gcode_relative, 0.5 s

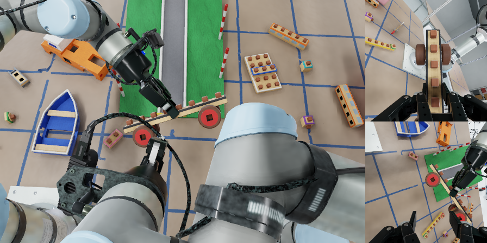R 112 7 411, 52 -4 -86, 82 -26 51, 62. L 272 -18 308, -60 -71 -38, -60 8 80, 32. Camera -4 -44 900, 39 1 -92, 5 -100 1

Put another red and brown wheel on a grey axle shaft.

T1 G91 G1 X6.9 Y-27.6 Z3.8 A1.2 B1.9 C-3.4 S62.1
T2 G91 G1 X14.2 Y2.0 Z-7.8 A1.9 B-2.9 C-5.5 S0.0
